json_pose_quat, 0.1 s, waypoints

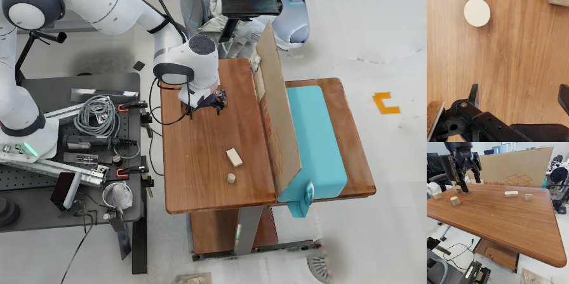R 562 33 63, 1 2 -100, 99 13 1, 87. Camera 550 -757 1226, 3 51 -86, 100 -5 0
{"arm": {"position": [0.562, 0.033, 0.063], "rotation": [0.005, -0.659, -0.752, -0.010], "gripper": 0.087}}

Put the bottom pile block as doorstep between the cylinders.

{"arm": {"position": [0.634, -0.077, 0.064], "rotation": [0.003, -0.601, -0.799, 0.000], "gripper": 0.088}}
